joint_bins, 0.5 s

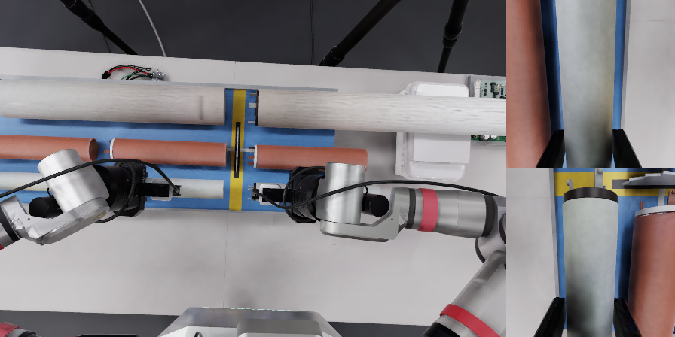R joints -78 -63 80 -126 111 -64 85, 245 -101 217, -3 18 -98, 100 2 -3, 42. L joints -51 88 -60 -126 -103 -56 -54, 243 254 218, -3 -19 -98, -100 -1 4, 42. Camera 309 23 1095, -1 -2 -100, 5 -100 2

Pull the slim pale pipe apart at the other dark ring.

135 133 133 134 138 133 128 0 133 120 123 134 117 133 127 0
